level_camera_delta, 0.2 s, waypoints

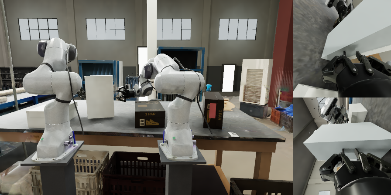R -259 253 1462, -84 -1 -54, 2 100 -5, 44. L -485 253 1427, 86 39 -32, 10 -75 -65, 44. Camera 437, 0 19 98, 100 0 0

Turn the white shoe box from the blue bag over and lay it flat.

R470513492500499505499 L533509504498504496501
